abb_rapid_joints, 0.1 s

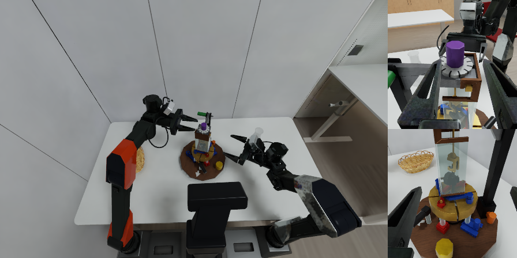R joints 16 87 -30 -58 44 -1, 308 -130 222, 51 86 -1, 86 -51 1, 91. L joints -21 123 -114 1 -85 12, 357 20 306, -28 -96 1, -96 28 -1, 41. Camera -75 21 831, 62 0 -79, -3 -100 -2
T_ROB_R: MoveAbsJ [15.7,86.6,-30.0,-57.8,43.6,-1.4], vmax, fine, tool0;
T_ROB_R: g_MoveTo 90.9;
T_ROB_L: MoveAbsJ [-21.2,122.7,-113.5,0.6,-84.7,12.4], vmax, fine, tool0;
T_ROB_L: g_MoveTo 41.3;

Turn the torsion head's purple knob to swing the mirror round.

T_ROB_R: g_MoveTo 91.2;
T_ROB_L: MoveAbsJ [-22.2,124.8,-117.0,1.5,-84.9,11.6], vmax, fine, tool0;
T_ROB_L: g_MoveTo 40.5;
